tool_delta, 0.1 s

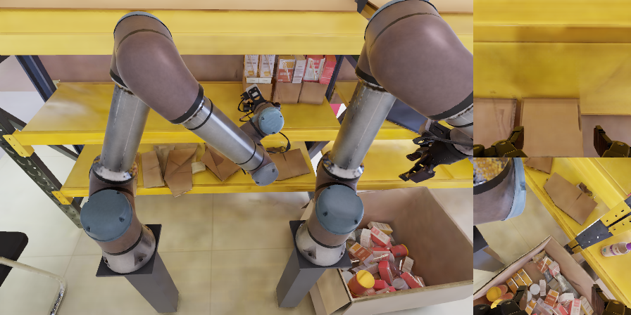R 526 551 486, -14 94 33, 56 -19 80, 75. L 104 586 864, -3 40 91, -100 0 -4, 81. Camera 660, 1 73 69, 100 -2 0

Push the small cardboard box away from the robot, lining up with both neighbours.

R500500500500500500501 L467525510504492501458
